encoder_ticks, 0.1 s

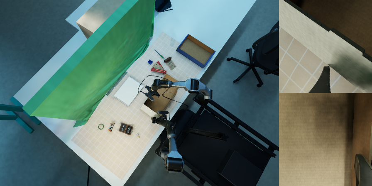R joints 32 129 -106 12 66 -65, 384 -10 54, -1 22 -98, 100 5 0, 2. L joints -59 83 -37 37 40 -26, 214 128 62, 42 2 -91, -75 -56 -36, 72. Camera 319 238 1218, 13 -16 -98, -78 -63 0
2412,3512,843,2181,2797,1304,2,1374,2996,1627,2464,2504,1748,72

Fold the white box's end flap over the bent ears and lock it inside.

2413,3520,849,2199,2812,1313,0,1310,3025,1602,2556,2571,1748,73
